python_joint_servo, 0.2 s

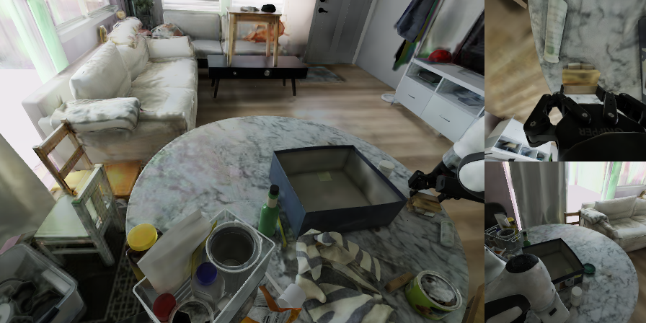R joints -53 19 4 -140 -21 172 31, 365 -389 43, 11 -18 -98, 87 49 0, 74. Camera 373 423 585, 56 -54 -63, -65 -75 5
arm.servo_j([-0.930, 0.333, 0.078, -2.438, -0.365, 2.997, 0.540])
arm.gripper.move(0.074)

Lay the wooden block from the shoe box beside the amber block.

arm.servo_j([-0.933, 0.341, 0.081, -2.423, -0.361, 2.988, 0.530])
arm.gripper.move(0.033)
